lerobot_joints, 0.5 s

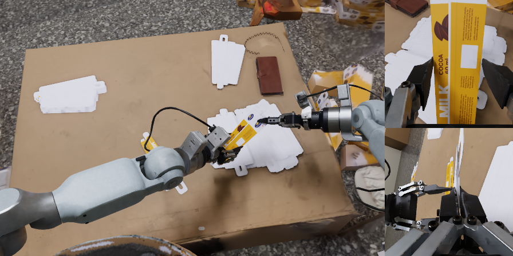R joints -19 24 -31 65 89 -41 -53, 519 -309 201, 35 83 -44, 25 -53 -81, 3. L joints 2 -72 62 -86 -65 19 -11, 489 -231 151, 38 -73 -56, -88 -47 2, 53. Camera 103 -36 1051, 45 -7 -89, -16 -99 0
{"right_j1.pos": -18.7, "right_j2.pos": 23.7, "right_j3.pos": -31.1, "right_j4.pos": 65.5, "right_j5.pos": 88.6, "right_j6.pos": -41.2, "right_j7.pos": -53.3, "right_grip.pos": 4, "left_j1.pos": 2.4, "left_j2.pos": -71.6, "left_j3.pos": 61.7, "left_j4.pos": -86.4, "left_j5.pos": -65.1, "left_j6.pos": 19.0, "left_j7.pos": -11.0, "left_grip.pos": 57}

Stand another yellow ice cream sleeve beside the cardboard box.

{"right_j1.pos": -18.5, "right_j2.pos": 23.7, "right_j3.pos": -31.5, "right_j4.pos": 65.5, "right_j5.pos": 88.7, "right_j6.pos": -41.2, "right_j7.pos": -53.3, "right_grip.pos": 0, "left_j1.pos": 2.3, "left_j2.pos": -70.9, "left_j3.pos": 61.7, "left_j4.pos": -87.3, "left_j5.pos": -65.1, "left_j6.pos": 19.1, "left_j7.pos": -11.0, "left_grip.pos": 76}
